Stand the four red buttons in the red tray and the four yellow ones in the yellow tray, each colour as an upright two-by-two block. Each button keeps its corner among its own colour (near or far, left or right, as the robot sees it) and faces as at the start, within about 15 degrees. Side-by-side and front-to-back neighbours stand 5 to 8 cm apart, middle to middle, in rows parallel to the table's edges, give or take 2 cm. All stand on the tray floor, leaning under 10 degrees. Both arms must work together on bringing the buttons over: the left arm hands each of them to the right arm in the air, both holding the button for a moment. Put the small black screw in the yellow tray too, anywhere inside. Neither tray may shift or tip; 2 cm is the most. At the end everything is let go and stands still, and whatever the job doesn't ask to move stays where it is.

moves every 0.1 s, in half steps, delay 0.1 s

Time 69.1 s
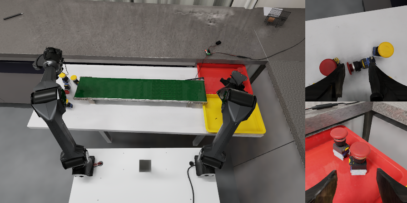C560 R621706402563543565574494433054 L364687395453587516526496596033

L502530487479542492509
L504534489478544490507
L505534490481544490510
L506534492482546492507
L506536492484546490500
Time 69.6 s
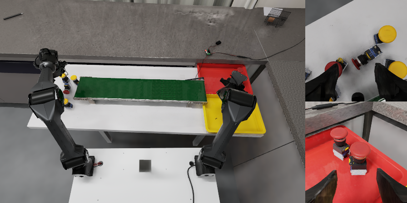C560 R621706402563543565574494433054 L364690394463591518555506584048

L506536495485546492500
L506534495486546491500
L507536496488548492500
L506538498489548491500
L507538499492548491500
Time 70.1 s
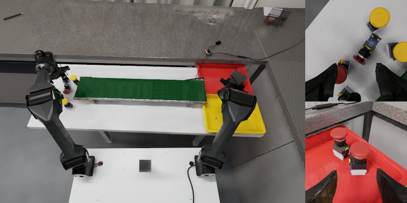C560 R621706402563543565574494433054 L364693393474594521580509559048

L507538502493548493500
L507538502495548491500
L507540505495546491500
L507542505496546493500
L507550507493544493500
